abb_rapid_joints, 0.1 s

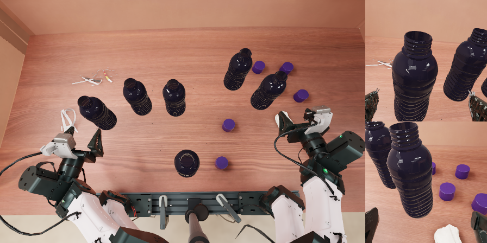R joints -38 54 16 11 -43 -17, 279 -329 164, 93 12 -34, 11 -99 -5, 91. L joints 60 44 10 8 67 19, 230 343 180, 97 -15 -17, -13 -99 10, 91. Camera 58 28 787, 31 1 -95, -2 -100 -2
T_ROB_R: MoveAbsJ [-38.2,53.7,15.6,10.9,-43.3,-16.6], vmax, fine, tool0;
T_ROB_R: g_MoveTo 91.2;
T_ROB_L: MoveAbsJ [60.3,44.0,10.2,7.6,66.9,19.2], vmax, fine, tool0;
T_ROB_L: g_MoveTo 91.2;

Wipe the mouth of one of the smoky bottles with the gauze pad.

T_ROB_R: MoveAbsJ [-41.8,62.1,18.4,12.5,-49.6,-24.8], vmax, fine, tool0;
T_ROB_L: MoveAbsJ [64.5,54.0,11.3,10.2,74.1,31.9], vmax, fine, tool0;
